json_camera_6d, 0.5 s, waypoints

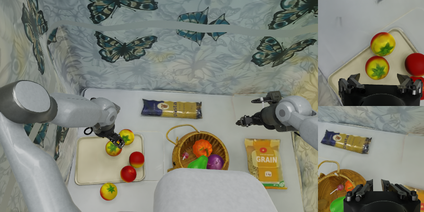R 321 68 1163, -29 17 94, 94 -12 31, 22. L -199 154 1231, -1 44 90, 84 49 -23, 89. Camera 1287, 2 -44 -90
{"right": {"position": [0.321, 0.068, 1.163], "rotation": [-0.164, -0.978, 0.130, 0.943, -0.116, 0.312], "gripper": 0.022}, "left": {"position": [-0.199, 0.154, 1.231], "rotation": [0.543, -0.751, 0.376, 0.840, 0.493, -0.229], "gripper": 0.089}}

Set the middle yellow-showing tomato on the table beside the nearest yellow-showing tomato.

{"right": {"position": [0.322, 0.068, 1.163], "rotation": [-0.163, -0.978, 0.130, 0.943, -0.116, 0.311], "gripper": 0.022}, "left": {"position": [-0.201, 0.183, 1.294], "rotation": [0.542, -0.751, 0.378, 0.840, 0.492, -0.228], "gripper": 0.089}}
